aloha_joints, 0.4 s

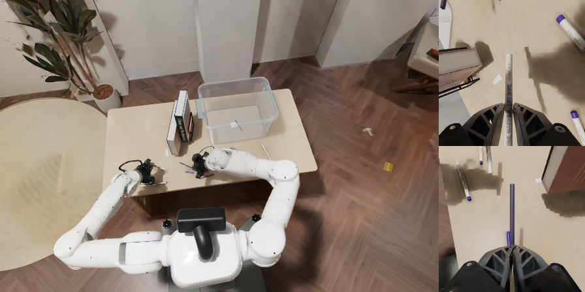R joints -13 -61 -16 -87 71 27 8, 455 70 73, 22 59 -77, 94 -34 0, 4. L joints 79 -18 -55 -104 35 -5 -27, 473 286 87, 65 -28 -71, -55 48 -68, 9. Camera -114 -45 1360, 47 -2 -88, -6 -100 0
[1.372, -0.318, -0.961, -1.815, 0.605, -0.092, -0.477, 0.10, -0.220, -1.060, -0.283, -1.525, 1.241, 0.463, 0.143, 0.04]

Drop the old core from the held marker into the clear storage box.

[1.404, -0.367, -0.973, -1.733, 0.454, -0.204, -0.386, 0.00, -0.121, -0.784, -0.225, -1.698, 1.347, 0.566, 0.087, 0.00]
